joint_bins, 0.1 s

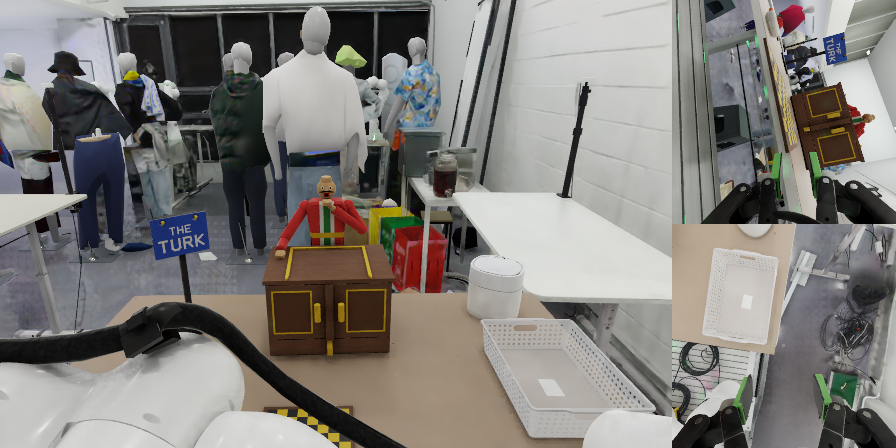R joints -32 -45 -12 -127 8 95 -49, 275 -629 402, 34 6 -94, 18 -98 0, 66. L joints -109 51 12 -96 50 74 133, 165 -64 13, 86 51 0, 9 -16 98, 28. Camera -309 -22 623, 94 0 -33, 0 -100 -1

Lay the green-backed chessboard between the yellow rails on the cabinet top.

128 128 128 128 128 128 128 202 128 127 130 123 129 133 116 84
